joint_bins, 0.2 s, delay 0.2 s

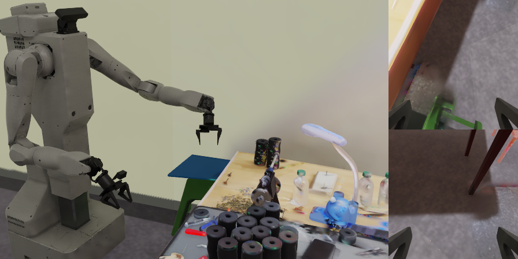R joints 6 -8 0 98 0 -40 1, 599 -282 -12, 80 -6 -60, 3 -99 14, 89. L joints 36 40 -32 -68 -1 28 67, 714 304 79, 26 -50 -83, -88 -47 0, 90. Torso joints -380. Base. Camera 1573 -1469 871, -44 83 -34, 88 47 0

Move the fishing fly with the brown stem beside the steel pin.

128 128 128 128 128 128 128 253 128 128 128 128 128 128 128 253 128 136 128 124
